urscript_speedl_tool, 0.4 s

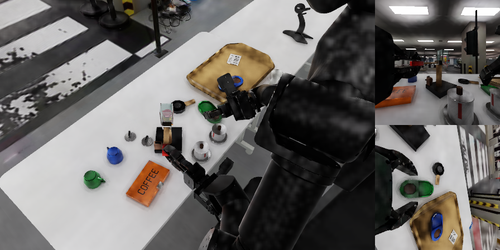R 117 874 770, -37 74 56, 84 0 55, 85. L -68 788 501, -69 -1 72, 0 100 1, 17. Camera 918, 0 79 62, 100 0 0

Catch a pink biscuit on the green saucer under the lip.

speedl(in_tool([-0.035, 0.003, 0.053, 0.00, 0.00, 0.00]), a=5) # right
rq_move(27) # right
speedl(in_tool([0.000, 0.000, 0.000, 0.00, 0.00, 0.00]), a=5) # left
rq_move(218) # left
